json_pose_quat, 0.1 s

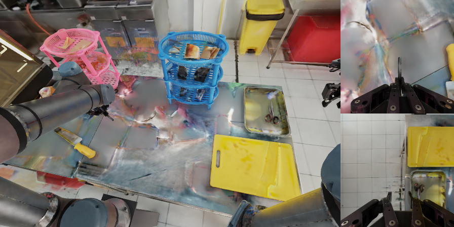R 536 -475 210, 0 0 -100, 2 100 0, 44. L 448 515 69, -1 0 -100, -89 46 1, 9. Camera 75 -4 752, 51 20 -83, 21 -97 -11
{"right": {"position": [0.536, -0.475, 0.210], "rotation": [0.001, -0.008, -1.000, -0.001], "gripper": 0.044}, "left": {"position": [0.448, 0.515, 0.069], "rotation": [0.003, 0.518, -0.856, -0.002], "gripper": 0.009}}

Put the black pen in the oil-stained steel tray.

{"right": {"rotation": [0.002, -0.008, -1.000, -0.001]}, "left": {"position": [0.446, 0.491, 0.069], "rotation": [0.003, 0.501, -0.865, -0.002], "gripper": 0.000}}
